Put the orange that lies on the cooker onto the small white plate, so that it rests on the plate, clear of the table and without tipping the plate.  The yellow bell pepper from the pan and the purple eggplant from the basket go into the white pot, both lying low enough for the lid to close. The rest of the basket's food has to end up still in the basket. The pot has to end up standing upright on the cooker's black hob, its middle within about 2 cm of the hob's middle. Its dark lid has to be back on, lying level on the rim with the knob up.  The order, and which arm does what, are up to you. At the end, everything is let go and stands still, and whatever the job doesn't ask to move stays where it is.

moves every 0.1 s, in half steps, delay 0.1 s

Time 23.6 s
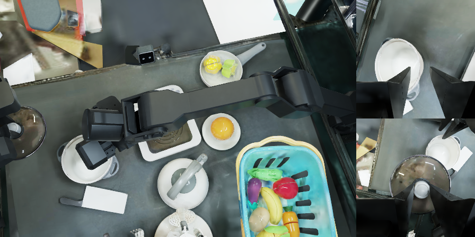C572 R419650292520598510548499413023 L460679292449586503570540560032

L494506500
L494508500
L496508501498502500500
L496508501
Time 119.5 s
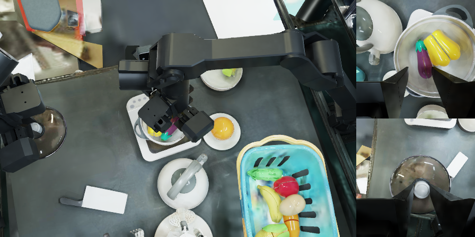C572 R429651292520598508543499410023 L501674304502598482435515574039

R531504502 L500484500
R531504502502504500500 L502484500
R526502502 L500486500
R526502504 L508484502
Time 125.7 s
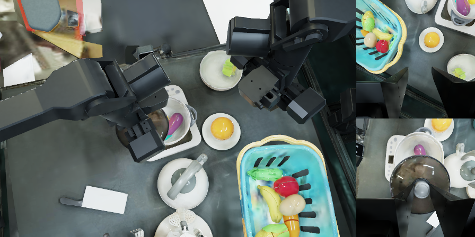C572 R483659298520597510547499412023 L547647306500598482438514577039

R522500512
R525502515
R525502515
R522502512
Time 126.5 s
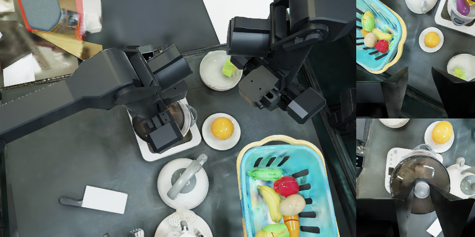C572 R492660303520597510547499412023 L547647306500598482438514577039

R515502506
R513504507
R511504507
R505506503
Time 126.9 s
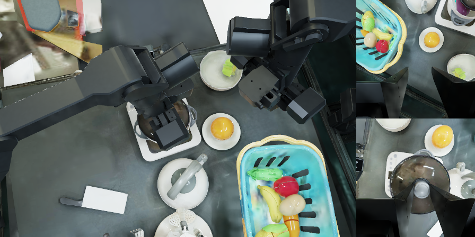C572 R495661305520598510547499412023 L547647306500598482438514577039

R502508500
R500510500
R500510500
R500508500
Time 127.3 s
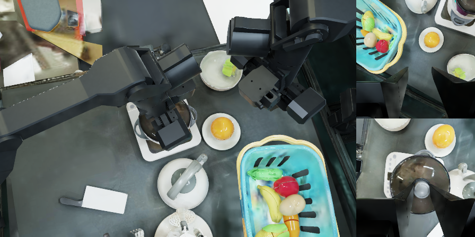C572 R495663305520598510547499412023 L547647306500598482438514577039

R500508500
R500506500
R500506500
R500508502
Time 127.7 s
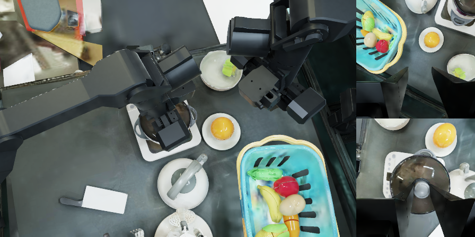C572 R495664305520598510547499412023 L547647306500598482438514577039

R500508500
R500506500
R498504500
R500506500
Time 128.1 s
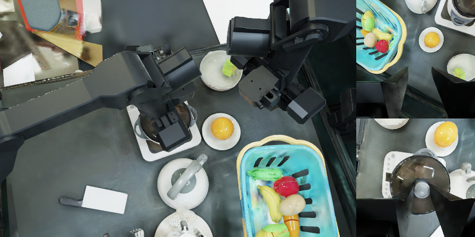C572 R496666305520598510547499412023 L547647306500598482438514577039

R500504500
R500506500
R498504500
hold
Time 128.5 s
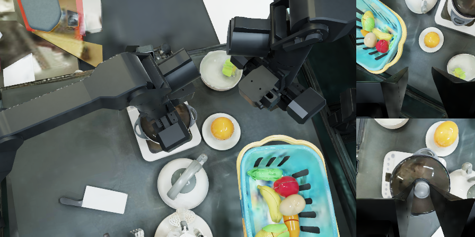C572 R496666305520597510547499412023 L547647306500598482438514577039

hold
R498504500
hold
R500500500
R500498500
R500498500500500500517
R500498500500500500517
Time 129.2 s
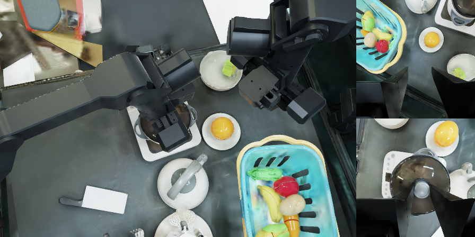C572 R496666305520598510547499412025 L547647306500598482438514577039

R500498500500500500511
hold
hold
hold
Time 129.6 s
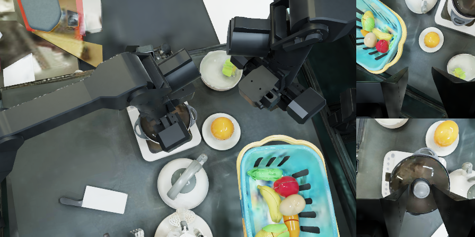C572 R495666305520598510547499412038 L547647306500598482438514577039

hold
R495480497
R487460495
R469444484
R453440474
R456458477
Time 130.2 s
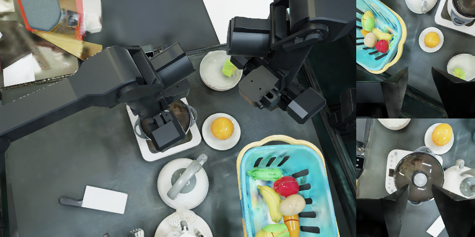C572 R492658303520597510547499412038 L547647306500598482438514577039

R469480484
R476492488
R478490488
R478488488
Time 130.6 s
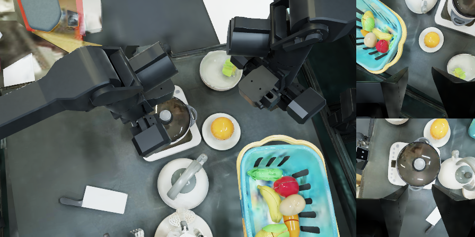C572 R485653299520598510548499412038 L547647306500598482438514577039

R480490489
R482492489
R487492493
R489492493
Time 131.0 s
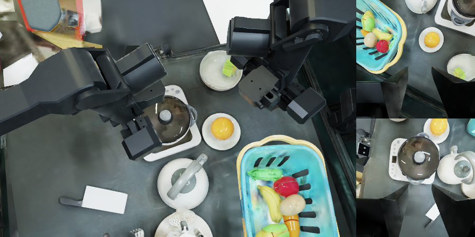C572 R482651298520597510548499412038 L547647306500598482438514577039

R487494493
R487496493
R489496493
R491494494
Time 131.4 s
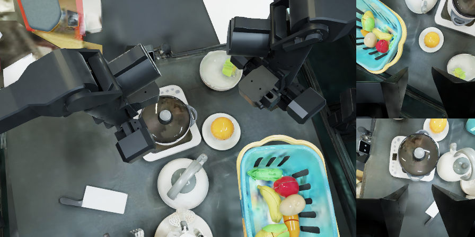C572 R479649296520597510548499412038 L547647306500598482438514577039

R491496496
R491496496
R491496496
R493496496
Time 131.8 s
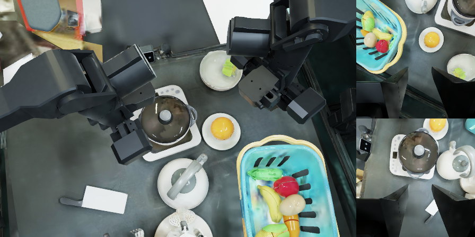C572 R478648295520597510548499412038 L547647306500598482438514577039

R493496494
R493498494
R493498496
R493498496
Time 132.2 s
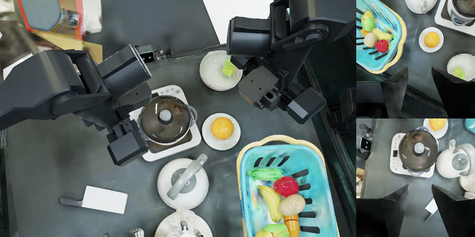C572 R476648295520597510548499412038 L547647306500598482438514577039

R491496496
R493496494
R493496496
R495498497
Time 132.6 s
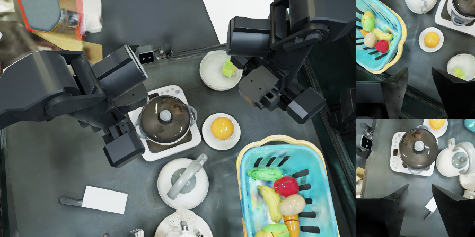C572 R475647294520597510548499412038 L547647306500598482438514577039

hold
hold
hold
hold
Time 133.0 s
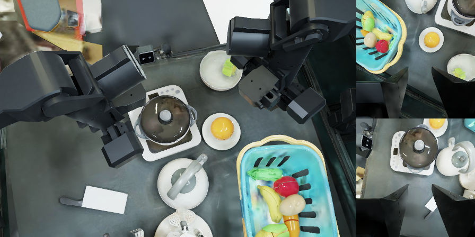C572 R474646294520597510548499412038 L547647306500598482438514577039

hold
hold
hold
hold
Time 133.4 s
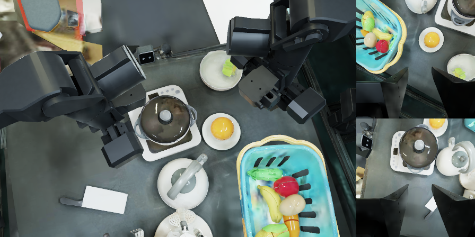C572 R474646294520597510548499412038 L547647306500598482438514577039

hold
hold
hold
hold
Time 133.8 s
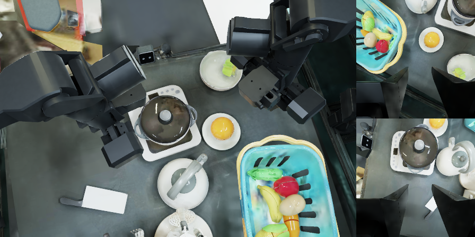C572 R474646294520597510548499412038 L547647306500598482438514577039

hold
hold
hold
hold
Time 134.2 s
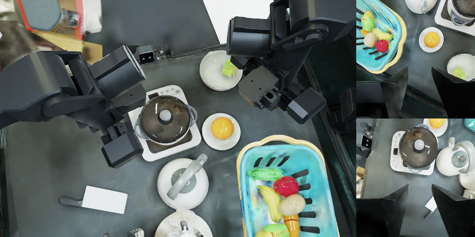C572 R474646294520597510548499412038 L547647306500598482438514577039

done
